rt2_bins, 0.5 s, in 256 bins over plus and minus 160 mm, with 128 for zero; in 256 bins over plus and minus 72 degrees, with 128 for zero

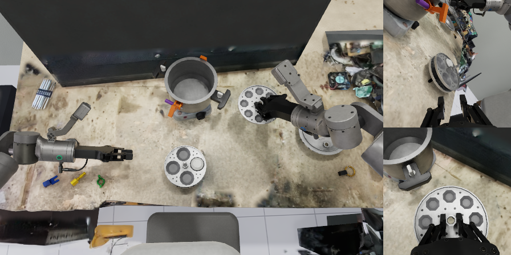R 477 -195 144, 55 45 -70, 64 -77 1, 17. L 336 177 108, 0 -97 -26, -50 -22 84, 26. Camera 146 0 849, 34 0 -94, 0 -100 0

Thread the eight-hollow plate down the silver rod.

0 90 162 132 128 129 152 255 128 128 128 128 128 128 164
